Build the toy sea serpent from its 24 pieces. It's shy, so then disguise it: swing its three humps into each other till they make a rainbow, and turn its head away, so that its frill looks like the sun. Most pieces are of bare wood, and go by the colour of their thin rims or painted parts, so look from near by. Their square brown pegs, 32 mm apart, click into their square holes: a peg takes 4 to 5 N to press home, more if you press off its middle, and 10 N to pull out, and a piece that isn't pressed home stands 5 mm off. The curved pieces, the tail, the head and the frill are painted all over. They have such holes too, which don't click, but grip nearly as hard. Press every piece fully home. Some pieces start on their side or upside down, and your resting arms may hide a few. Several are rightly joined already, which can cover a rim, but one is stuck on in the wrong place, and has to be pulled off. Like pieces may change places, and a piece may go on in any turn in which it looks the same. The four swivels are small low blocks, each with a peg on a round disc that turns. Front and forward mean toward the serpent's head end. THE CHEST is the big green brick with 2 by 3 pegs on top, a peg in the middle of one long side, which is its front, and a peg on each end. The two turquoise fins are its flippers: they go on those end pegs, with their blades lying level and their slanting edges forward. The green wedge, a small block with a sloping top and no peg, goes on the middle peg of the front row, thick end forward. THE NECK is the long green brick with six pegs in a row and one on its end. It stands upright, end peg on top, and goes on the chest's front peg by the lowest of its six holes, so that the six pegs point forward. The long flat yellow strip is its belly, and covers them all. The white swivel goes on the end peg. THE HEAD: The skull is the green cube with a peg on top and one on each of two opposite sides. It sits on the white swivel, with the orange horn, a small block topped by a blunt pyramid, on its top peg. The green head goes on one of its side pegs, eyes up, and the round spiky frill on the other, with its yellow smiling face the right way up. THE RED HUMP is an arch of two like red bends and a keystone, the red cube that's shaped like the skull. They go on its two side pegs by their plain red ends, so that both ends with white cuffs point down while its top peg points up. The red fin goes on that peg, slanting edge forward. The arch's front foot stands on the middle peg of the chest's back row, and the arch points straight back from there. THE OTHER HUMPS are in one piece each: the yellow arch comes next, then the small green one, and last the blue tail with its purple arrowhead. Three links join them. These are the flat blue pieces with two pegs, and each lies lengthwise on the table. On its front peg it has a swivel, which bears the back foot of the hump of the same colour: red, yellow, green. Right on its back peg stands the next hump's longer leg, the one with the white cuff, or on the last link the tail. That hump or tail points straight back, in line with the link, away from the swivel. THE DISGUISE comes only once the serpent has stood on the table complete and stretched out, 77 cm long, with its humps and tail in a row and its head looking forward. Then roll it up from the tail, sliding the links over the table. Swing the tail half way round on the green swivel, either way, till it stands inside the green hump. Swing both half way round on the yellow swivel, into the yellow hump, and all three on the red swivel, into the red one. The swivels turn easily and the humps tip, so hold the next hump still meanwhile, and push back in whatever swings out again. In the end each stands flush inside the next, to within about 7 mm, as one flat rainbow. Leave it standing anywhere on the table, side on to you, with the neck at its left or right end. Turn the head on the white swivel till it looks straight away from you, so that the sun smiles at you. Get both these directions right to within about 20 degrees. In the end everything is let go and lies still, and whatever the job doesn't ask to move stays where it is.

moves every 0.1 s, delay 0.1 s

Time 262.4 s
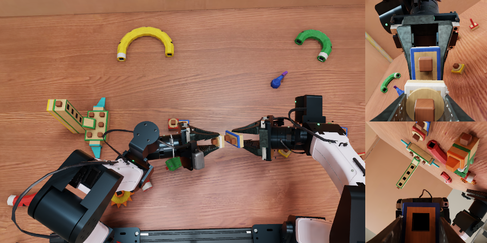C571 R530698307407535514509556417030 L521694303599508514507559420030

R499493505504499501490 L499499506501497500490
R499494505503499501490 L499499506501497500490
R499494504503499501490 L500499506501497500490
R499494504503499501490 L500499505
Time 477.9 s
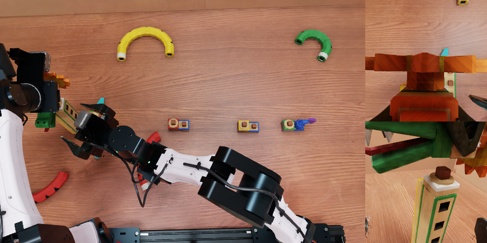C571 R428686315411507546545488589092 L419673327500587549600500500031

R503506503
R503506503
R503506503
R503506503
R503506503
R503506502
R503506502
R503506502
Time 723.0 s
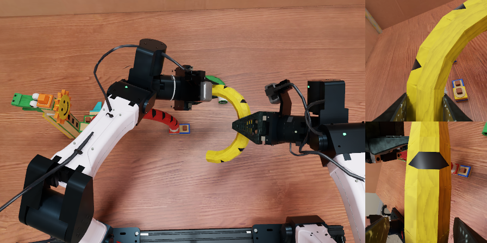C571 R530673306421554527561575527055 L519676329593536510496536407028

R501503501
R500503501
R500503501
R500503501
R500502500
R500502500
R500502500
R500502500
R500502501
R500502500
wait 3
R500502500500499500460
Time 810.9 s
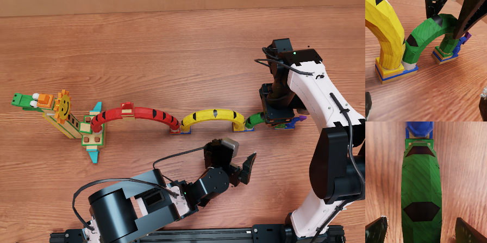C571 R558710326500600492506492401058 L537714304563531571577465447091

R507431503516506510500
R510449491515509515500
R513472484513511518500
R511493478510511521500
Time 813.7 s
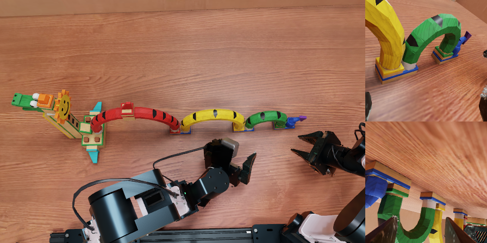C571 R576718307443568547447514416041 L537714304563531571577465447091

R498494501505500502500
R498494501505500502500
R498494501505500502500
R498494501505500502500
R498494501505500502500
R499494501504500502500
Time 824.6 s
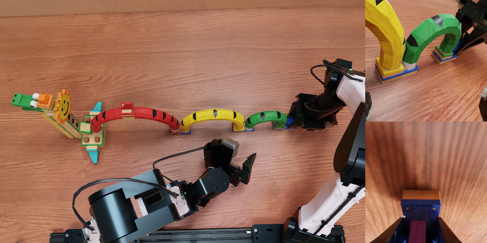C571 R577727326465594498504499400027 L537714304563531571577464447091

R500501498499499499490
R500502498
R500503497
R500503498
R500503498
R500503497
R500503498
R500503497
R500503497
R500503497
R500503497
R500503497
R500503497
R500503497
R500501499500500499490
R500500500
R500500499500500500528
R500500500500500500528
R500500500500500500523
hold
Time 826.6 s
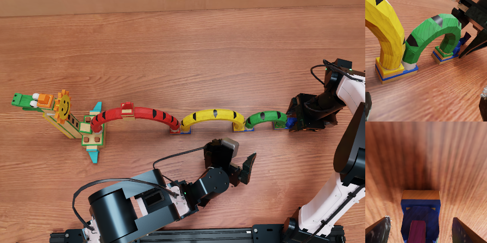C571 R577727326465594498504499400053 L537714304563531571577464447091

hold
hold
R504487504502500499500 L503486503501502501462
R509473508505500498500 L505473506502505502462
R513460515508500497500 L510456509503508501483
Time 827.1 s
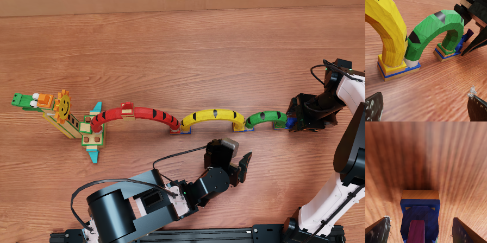C571 R577727326465593497504498400053 L536715304562534571578466448063

R518449523512500496500 L516446510505510499500
R520439521514493496500 L517444510505515503500
R522435515514487496500 L515447510504519508500
R517451513514480497500 L515450511504522511500
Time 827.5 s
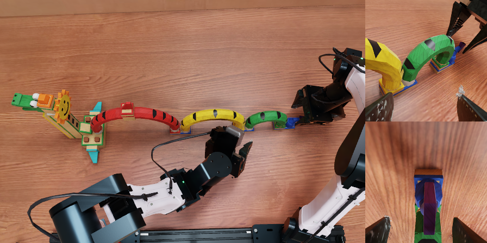C571 R579716328465593498506500400053 L537703308564539566577472442054

R512468513514476498500 L519450510505525510500
R508481509511477499500 L519464506504523509500
R507488508509480499500 L517476503504521507500
R506493507507482499500 L515485502503518507500
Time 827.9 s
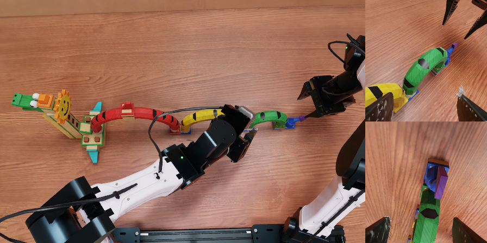C571 R581707330465594499526508404053 L539693313569549553568481429054

R505496507506484500500 L513490504502516508500
R505494507507480500500 L514491508501518510500
R505493509509476500500 L515495511501521513500
R504492510510473500500 L515493513501524514500
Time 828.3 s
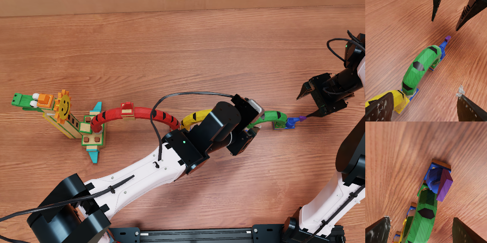C571 R581707331464593496543513411053 L541691315569561540558488419054

R504493510511472500500 L516490513502525514500
R503495509511471500500 L517490513503526512500
R502495509511470500500 L518493513503526512500
R501496509511470500500 L516502514503526512500
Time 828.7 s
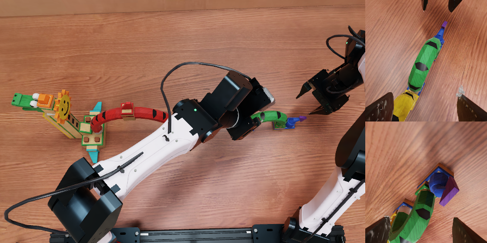C571 R582707332464593494561519423053 L542689319564573526543494410054

R501496510511470500500 L516508514503526512500
R502497510511469500500 L515519515502526512500
R502497510511469500500 L515527515502526512500
R502498509510470500500 L518535512502521508500
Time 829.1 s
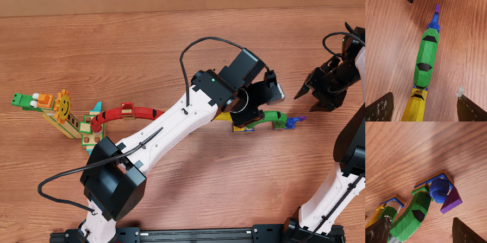C571 R582707334465593491579524444053 L545692323554583510522498403054

R501497509510470500500 L522540509502516505500
R502497508509477500500 L517530504501510502500
R502498508509477500500 L511516498500507501500
R502499509509476501500 L506504495500505499500
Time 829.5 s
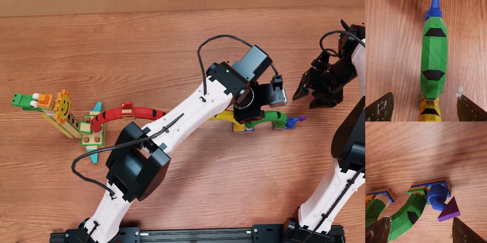C571 R581708335466593488590528467053 L548703327549587504510499400054

R501501510509473501500 L506501496501504498500
R500503509510471501500 L506501496500503499500
R501504509510470501500 L506501495500503499500
R501506510511470501500 L505502495499503499500
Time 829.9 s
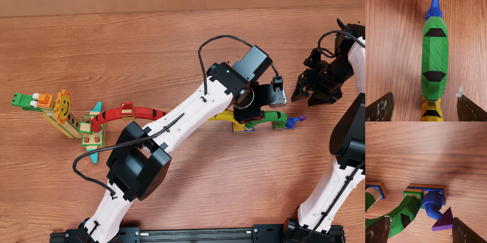C571 R581710336468594486595531491053 L548703327549587505509500400054

R501511509510470501500 L505502495
R500515506509470501500 L505501495
R498518502506476501460 L505502494
R497520497503483502460 L505502494
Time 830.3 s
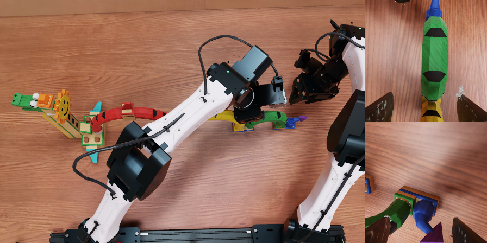C571 R581714338471595486592532522035 L548703327549587505509500400054

R496519492500489502466 L505502494
R496517493499492502486 L505502495
R496514494499494501500 L505502494
R496512495499495501500 L505502494
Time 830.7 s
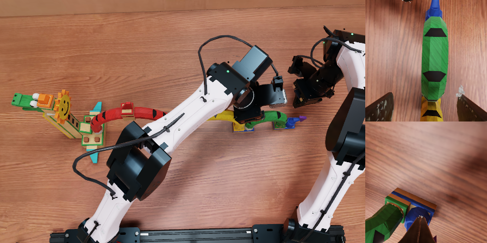C571 R580719336471594483590533528000 L548703327549587505508501400054

R497511495499496501500 L505502494
R498511495499496501500 L505502494
R498511496500496501500 L505502494
R498507497500496501500 L505502495
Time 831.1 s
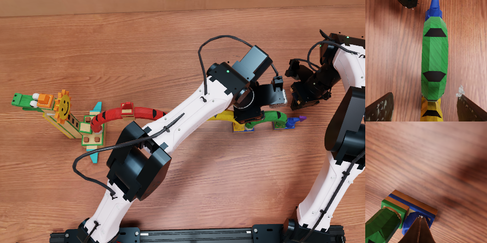C571 R579722335471594482590533530000 L548703327549587504508500400054

R498503497500497501500 L504502496
R499502498 L503502497
R499502498 L503502498
R499502498 L502502498
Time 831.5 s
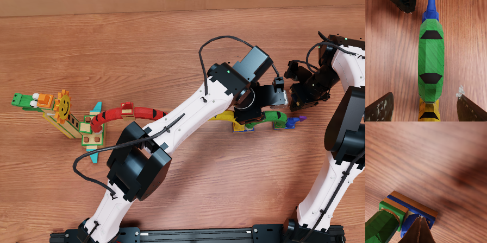C571 R579723335471594482589533531000 L549703326550587503507500400054

R499501499 L502502498
R499501499 L502502499
L502502498
L502502499
L502502499
L502502499
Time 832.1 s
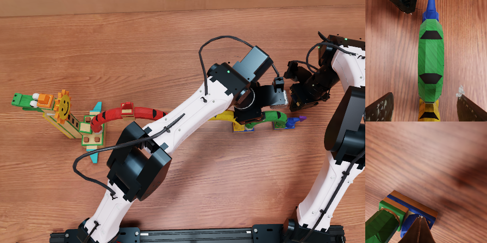C571 R579723335471594482589533532000 L549703326550587503507500400054

L502502498
L502502498
L502502499
L502502499
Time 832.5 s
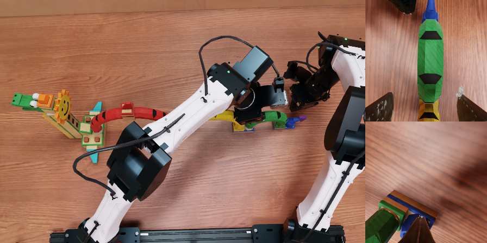C571 R579723335471594482588533533000 L549703326550587503507500400054

L503517497498500502500
L504529495497500503500
L504539493496500504500
L500538493495499505500
L502534495495499505500
L505528499497498503500
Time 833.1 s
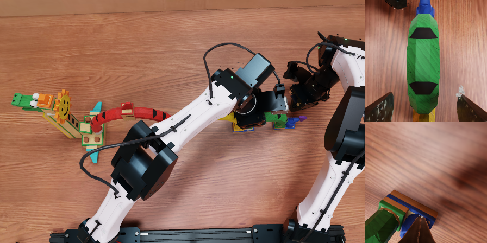C571 R579723335471594482588533533000 L550710324548588501505498400054

L506522501498498502500
L506518501
L507514502500498501500
L508510504
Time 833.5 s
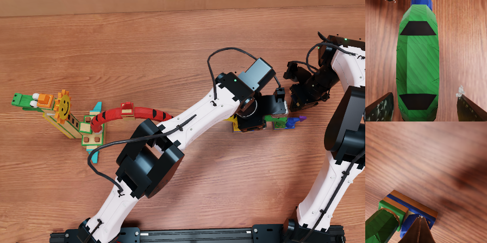C571 R579723335471594482588533533000 L552714324547588499505497400054

L508506505501498499500
L507499507502497498500
L508491508503497497500
L506493507502498498500
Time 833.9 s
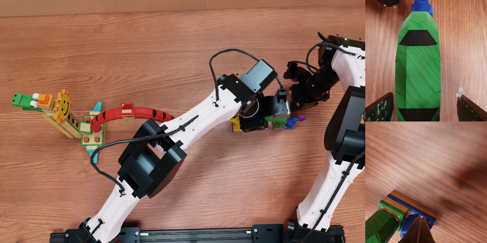C571 R579723335471594482588533533000 L553715324549587500505498400054

L505493506502498499500
L505494506502498499500
L503496505
L503497504
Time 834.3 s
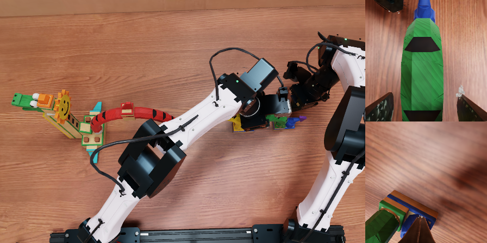C571 R578723335471594482588534533000 L554714325550587501505499400054

L503497504
L503497504
L503497504
L503497504
L502498504
L501500502
L500502502
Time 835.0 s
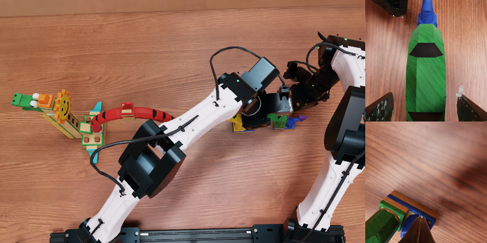C571 R578723335471594482588534533000 L555712325550587503506500400054

L500502501
L500502501
L500502501
L500502501
L500502501
hold
L500502501
hold
L500502501500500500460
L500502500500500500460
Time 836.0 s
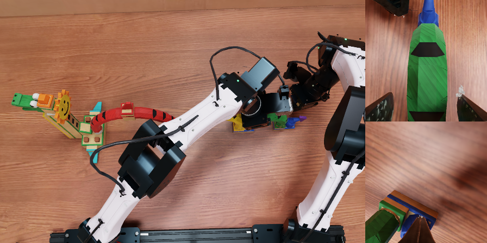C571 R578723335471594482588534533000 L555712325550587503506500400044

L500502500500500500467
L500502500500500500473
L500502500500500500473
L500502500500500500473
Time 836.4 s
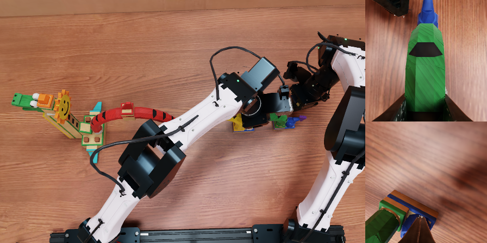C571 R578723335471594482588534533000 L555712326550587503506500400028

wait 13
R499503497 L498506499499500501490
R498506495502500500500 L498509498498500502490
R499501494503500499500 L497509498
R500490494504500499500 L498509498
R503484496507502501500 L498509498
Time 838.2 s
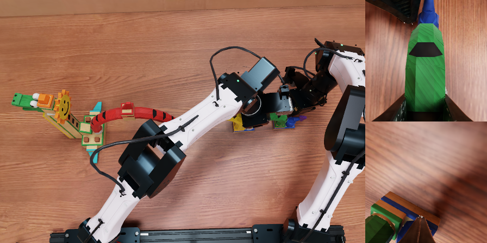C571 R578727333471594481588534533000 L555712326550587503507500400028

R506482495509503503500 L498509498
R507483493509504505500 L498509498
R508485490509505507500 L498509498
R507486490509505507500 L498509498
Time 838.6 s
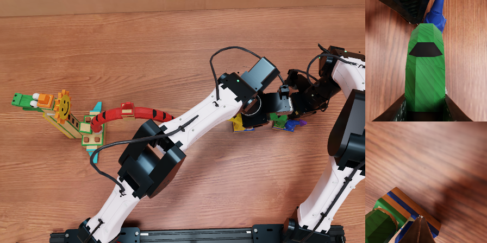C571 R578727330466593487588536530000 L555712326550587503507500400028

R505485490510505507500 L498509498
R503485491510504507500 L498509498
R502485491510504507500 L498509498
R500486492511504507500 L498509498
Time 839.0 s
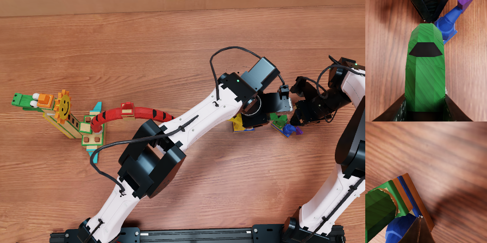C571 R579727325458591493587542526000 L555712326550587503507500400028

R498486491511504507500 L498509498
R496486492510504508500 L498508498
R494486493510505508500 L498508498
R493486495511505508500 L498508499
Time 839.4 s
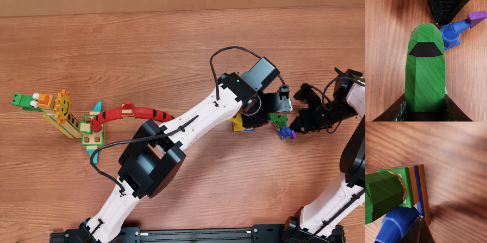C571 R578727321452588500585546524000 L555712326550587503507500400028

R492486495511505508500 L498508499
R492486497510505508500 L498508498
R491486498510506508500 L498508498
R490486499510506508500 L498508498
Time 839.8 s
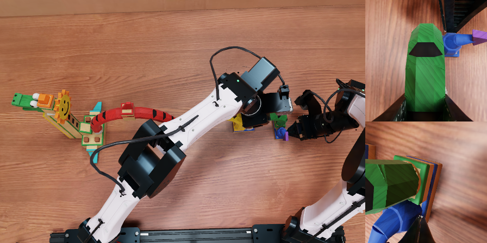C571 R575727318446584508583551523000 L555712326550587503507500400028

R489486500510507509500 L498508499
R489486501509507509500 L498508498
R489486502509507509500 L498508498
R488486505509507509500 L498508499
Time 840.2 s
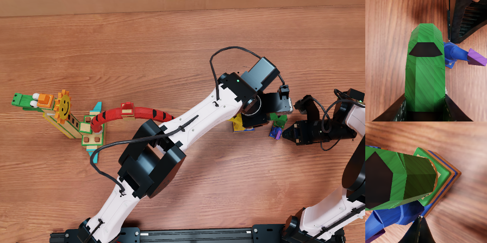C571 R571728317441579516580556522000 L555712326550587503507500400028

R488486506509507509500 L498508498
R488485508509507510500 L498508498
R488484509509507510500 L498508498
R488484510509507510500 L498508498
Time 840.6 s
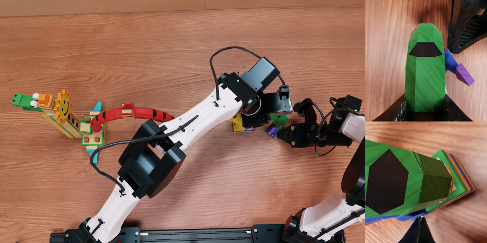C571 R568728317436573525577560520000 L555712326550587503507500400028

R489484511509507509500 L498508498
R491484510507505508500 L498508499
R491485508507505508500 L498508498
R491487507508505509500 L498508498
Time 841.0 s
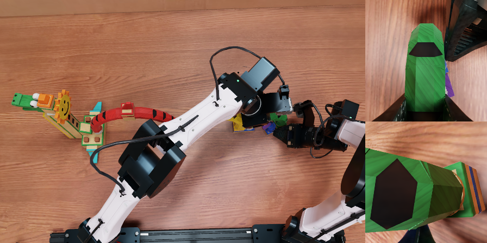C571 R565728319433567532574565518000 L555712326550587503507500400028

R493490505505504507500 L498508498
R494491502502502506500 L498508498
R497491503502501503500 L498508499
R498492503503500502500 L498508498
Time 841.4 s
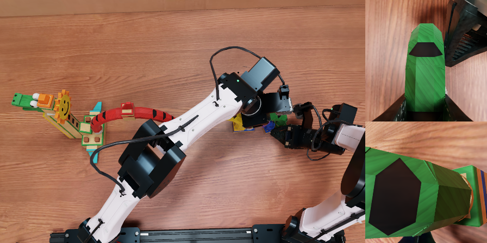C571 R563728319431563536571569516000 L555712326550586503507500400028

R498492503503500502500 L498508498
R499492503503500501500 L498508498
R499492503503500501500 L498508498
R499493504503500501500 L498508498
R499493504503500501500 L498508498
R499493503503500501500 L498508498
R499493503503499501500 L498508498
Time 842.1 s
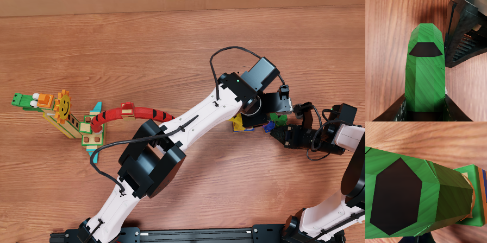C571 R563728319431562536570569516000 L555712326550586503507500400028

R499493503504499501500 L498508498
R499493504504499501500 L498508498
R499493504504499501500 L498508498
R499493504504499501500 L498508498
R499496504502500500500 L498508499
R500499503 L498508498
R500500503501500499500 L498508498
R500500504 L498508498
R500499505 L498508498
R501498505 L498508498
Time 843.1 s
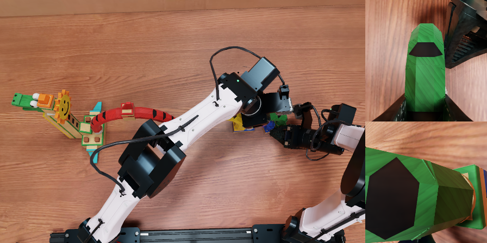C571 R563729319430562536570570515000 L555712326550586503507500400028

R501497505 L498508498
R502497505 L498508498
R502497505 L498508499
R502497505 L498508498
R502497505 L498508498
R502497505 L498508498
R502497505 L498508498
R502497505 L498508498
R502497505 L498508499
R502497505 L498508498
R502497504 L498508498
R502497504 L498508498
R502497504 L498508498
R502497504 L498508498
R501499503 L498508498
R500500502 L498508498
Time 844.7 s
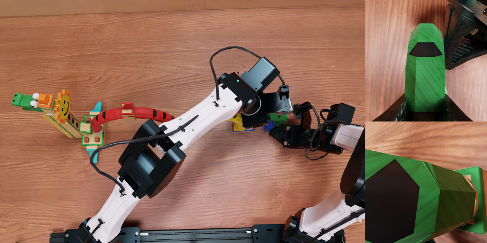C571 R562729320431562536570569515000 L555712326550586503507500400028

R500500502 L498508498
R500500501 L498508498
L498508498
L498508498
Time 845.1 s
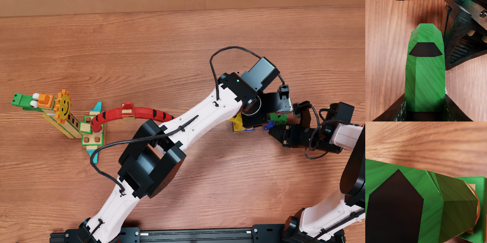C571 R562729320431562537571569516000 L555712326550586503507500400028

L498508498
L498508498
L498508498
L498508498
L498508498
L498508498
L498508498
L498508498
L498508498
L498508498
L498508498
L499504499500500501490
L500500500500500500490
L500500500500500500528
L500501500500500500528
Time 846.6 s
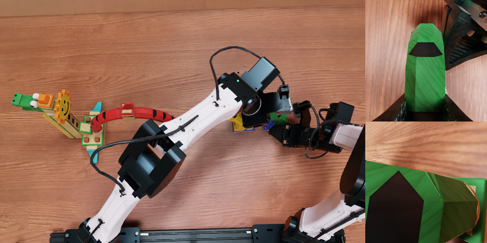C571 R562729321431562537571569516000 L555713326550586503507500400030

L500500500500500500522
R500501498 L501489501
R499501498 L503479503503500497500
R499501498 L503478503503500497500
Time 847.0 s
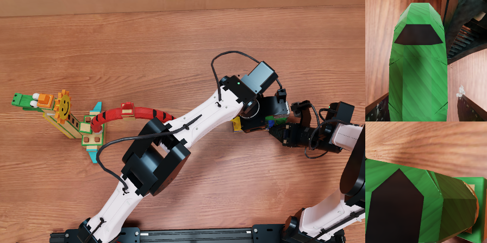C571 R562729321431562537571568517000 L554718325547588501507497400055

R512484495501500498500 L495457502504500495500
R524467493504501496500 L488436501506500494500
R527443499506501493500 L474422498505500494500
R521452510509499492500 L479424501507501493500
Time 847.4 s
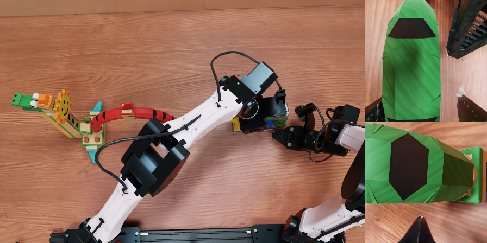C571 R565724317431563535570571511000 L552717323546589499507495400055

R514448511506498492500 L473420505507500493500
R509454506498500494500 L467431503506501494500
R508451509496501493500 L463436502506501494500
R507450513496502492500 L462436503507501493500
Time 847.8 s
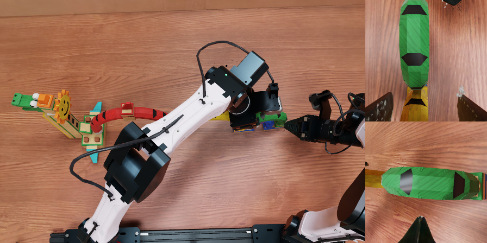C571 R569705320434566536574567512000 L542704323546589499507495400055

R504466509496502494500 L472443502506501494500
R503476508494502494500 L473450501506502494500
R502483508490502495500 L471456499506502494500
R502483511488502495500 L465457498506502494500
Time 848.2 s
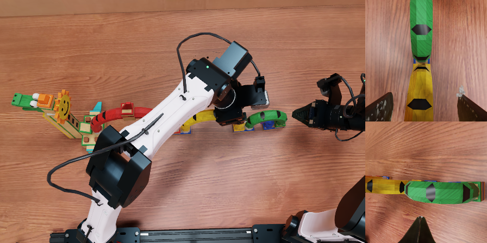C571 R570695322438572532577564507000 L533698323546589499507495400055

R503486512486503496500 L463455499507502494500
R504491512484504495500 L460456499507502494500
R505493514484504494500 L457459498507502494500
R505494515484504493500 L454462498507502494500
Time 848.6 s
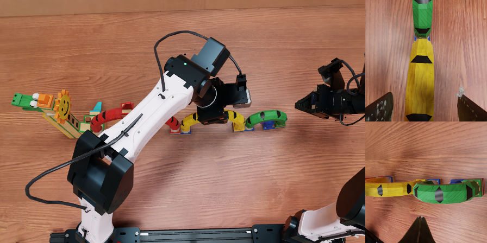C571 R570691326441577524579562498000 L522696323546589498507495400055

R504498510488504494500 L468464498507503494500
R504501510487504494500 L469470497507503494500
R504503510485504494500 L466477495507504495500
R505504515484504493500 L458482496507503495500
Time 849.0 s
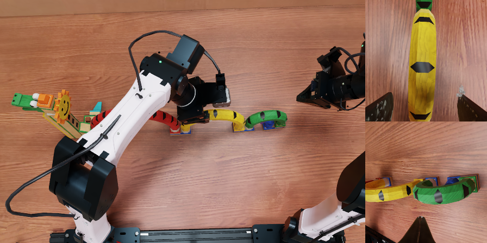C571 R571688330445583514582556487000 L509696322546589497506493400055

R505518516482504492500 L472491500508502495500
R506531518481504492500 L489499501508503495500
R505532513483504493500 L500498499506503496500
R504537506484503494500 L501489501505502496500
